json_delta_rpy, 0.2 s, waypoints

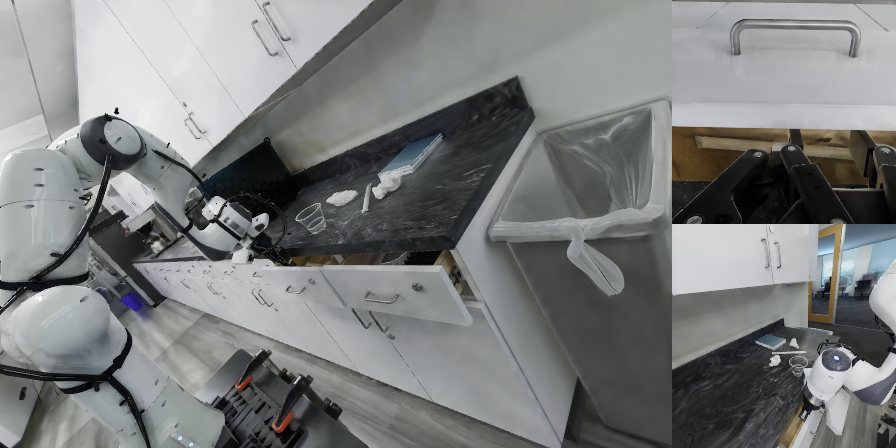R 505 356 -59, 26 0 -97, -4 100 -1, 41. Camera 122 -694 324, 50 81 -31, 62 -58 -53

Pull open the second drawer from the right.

{"arm": {"position": {"x": -32.9, "y": -2.2, "z": 0.2}, "rotation": {"roll": 0.7, "pitch": 2.2, "yaw": 0.0}, "grip": 0.46}}
